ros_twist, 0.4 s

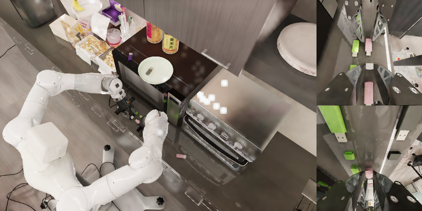R 487 0 17, -1 53 -85, -100 -2 0, 19. L 480 72 13, 1 -50 -87, -100 -3 1, 18. Camera 123 -486 1242, 37 35 -86, 69 -72 0

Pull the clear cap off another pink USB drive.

right_twist: {linear: {x: 0.000, y: 0.001, z: -0.003}, angular: {x: 0.00, y: 0.00, z: 0.00}}
right_gripper: {position: 0.000}
left_twist: {linear: {x: -0.001, y: 0.003, z: -0.002}, angular: {x: 0.00, y: 0.00, z: 0.00}}
left_gripper: {position: 0.000}
